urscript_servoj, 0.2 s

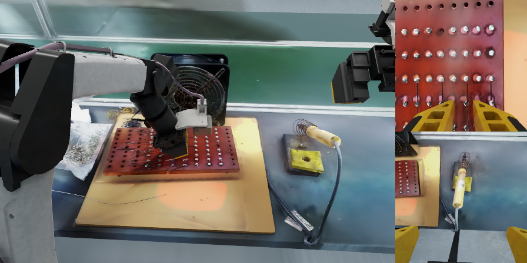R joints -12 77 98 -83 -6 -12, 277 -273 314, 47 1 -88, 2 -100 1, 93. L joints -18 114 83 -49 22 65, 370 42 72, 4 -41 -91, -100 -9 -1, 19. Camera -72 -14 573, 71 4 -71, 5 -100 0
servoj([-0.2177, 1.3458, 1.7040, -1.4543, -0.1032, -0.2139]) # right
rq_move(3) # right
servoj([-0.3215, 1.9891, 1.4550, -0.8581, 0.3900, 1.1295]) # left
rq_move(204) # left

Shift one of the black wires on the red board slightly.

rq_move(0) # right
servoj([-0.3152, 1.9876, 1.4178, -0.8463, 0.3746, 1.1298]) # left
rq_move(206) # left
